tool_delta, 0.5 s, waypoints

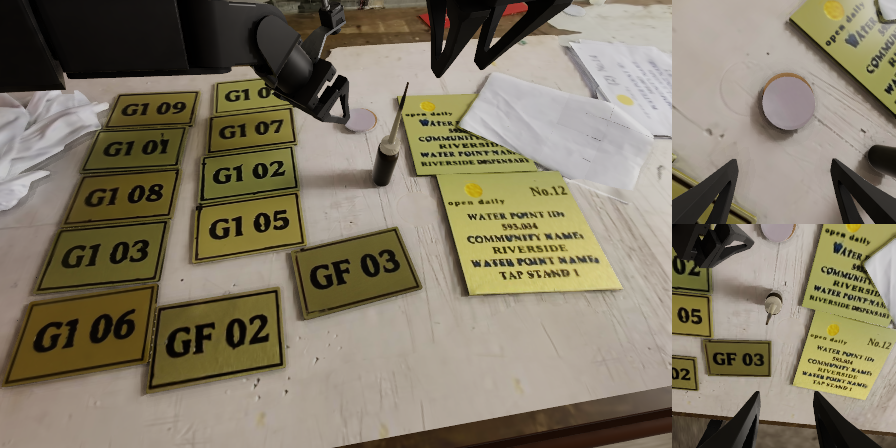R 113 152 259, -2 100 9, 96 -1 28, 41. L -9 329 411, 49 84 25, 67 -18 -72, 72. Base. Camera 386, 1 86 50, 100 -1 0

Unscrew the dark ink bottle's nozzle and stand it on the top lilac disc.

R500500500500500500499 L471521483475541532501 B500500500
